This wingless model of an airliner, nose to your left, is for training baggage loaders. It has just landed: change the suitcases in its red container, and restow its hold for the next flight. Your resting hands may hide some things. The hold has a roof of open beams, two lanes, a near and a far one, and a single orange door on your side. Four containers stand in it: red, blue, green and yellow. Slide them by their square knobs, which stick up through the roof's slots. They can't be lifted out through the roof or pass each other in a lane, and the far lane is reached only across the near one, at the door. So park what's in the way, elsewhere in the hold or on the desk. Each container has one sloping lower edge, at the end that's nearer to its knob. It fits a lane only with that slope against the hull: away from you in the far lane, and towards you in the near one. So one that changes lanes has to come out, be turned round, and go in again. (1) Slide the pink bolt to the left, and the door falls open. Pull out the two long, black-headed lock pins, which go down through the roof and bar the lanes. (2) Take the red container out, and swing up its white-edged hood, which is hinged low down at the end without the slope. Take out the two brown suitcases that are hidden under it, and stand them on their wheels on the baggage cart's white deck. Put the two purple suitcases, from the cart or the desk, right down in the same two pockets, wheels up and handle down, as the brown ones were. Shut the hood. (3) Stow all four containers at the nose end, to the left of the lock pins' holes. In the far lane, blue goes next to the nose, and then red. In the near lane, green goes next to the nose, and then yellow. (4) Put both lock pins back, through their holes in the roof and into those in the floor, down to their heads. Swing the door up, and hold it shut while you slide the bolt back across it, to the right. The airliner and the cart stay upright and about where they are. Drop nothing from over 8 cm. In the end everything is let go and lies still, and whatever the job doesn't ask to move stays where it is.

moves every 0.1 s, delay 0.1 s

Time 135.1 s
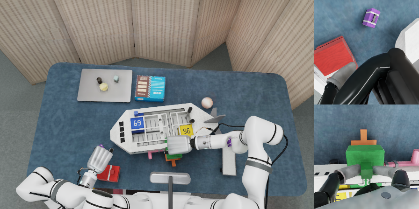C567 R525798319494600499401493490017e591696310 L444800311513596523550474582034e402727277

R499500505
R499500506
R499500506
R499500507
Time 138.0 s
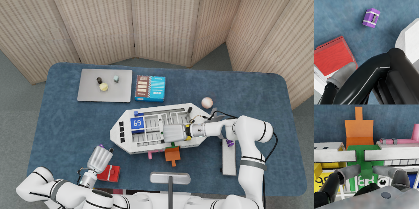C567 R520798331493600499401493489017e584699312 L444800311513596523550474582034e402727277

R497500500
hold
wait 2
R492501499
R484501498
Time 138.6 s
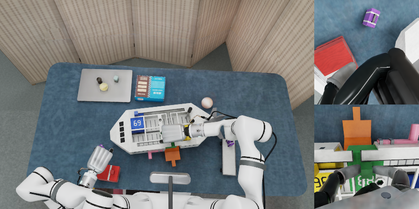C567 R519798331493600499401493489017e584699312 L444800311513596523550474582034e402727277

R476499495
R473500495
R471500495
R472500495
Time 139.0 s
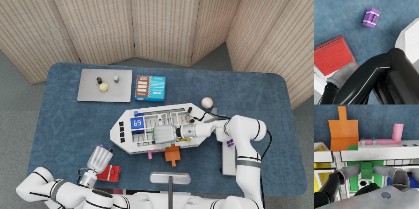C567 R509798330493600499401493490017e579699313 L444800311513596523550474582034e402727277

R472500495
R472500495
R472500495
R472500495
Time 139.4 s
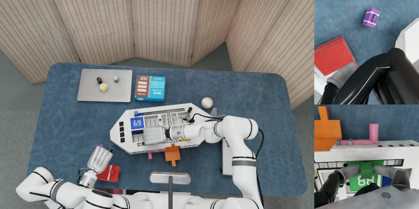C567 R498798329493600499401493490017e573699314 L444800311513596523550474582034e402727277

R472500495
R472500496
R478500497
R484501498
